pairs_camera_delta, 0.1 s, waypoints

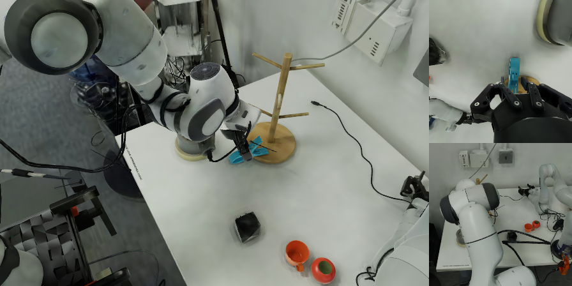R 94 24 1027, 34 54 77, -25 -74 63, 50. Camera 865, 0 -62 -78

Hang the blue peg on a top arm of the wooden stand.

position x=+10 y=+2 z=+13 rotation rx=+0.9 ry=+0.6 rz=+0.0 grip=+1
